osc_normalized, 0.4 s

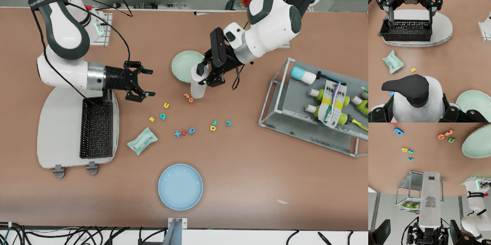R 484 -87 321, -12 89 -44, -99 -14 0, 89. L 446 84 319, 1 -67 -75, -100 -7 4, 67. Camera 882 21 1035, -33 0 -95, 0 100 1

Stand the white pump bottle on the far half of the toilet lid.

[-0.036, 0.214, -0.060, 0.080, 0.012, -0.089, -1.00, -0.001, -0.072, -0.021, 0.000, 0.000, -0.062, 0.41]
